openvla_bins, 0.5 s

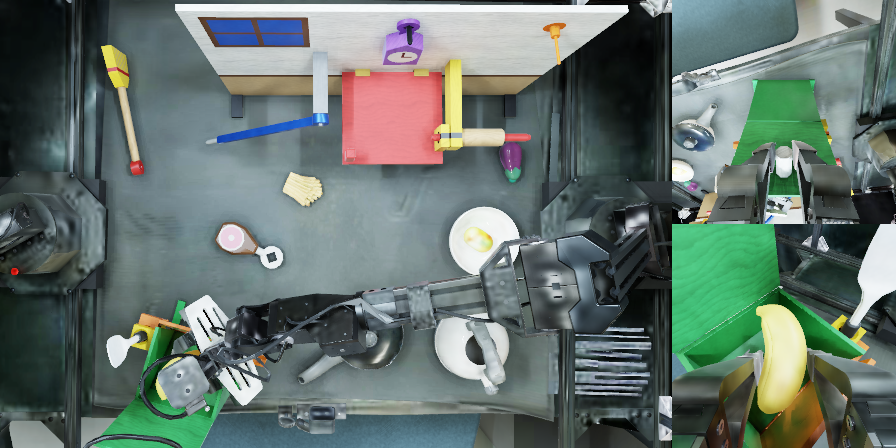R -221 209 719, -73 41 55, -50 -87 -1, 34. L -247 313 631, 8 -35 93, -96 -28 -2, 16. Camera 868, 2 -2 -100

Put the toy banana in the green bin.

128 128 128 128 128 128 196 128 128 128 128 128 128 54
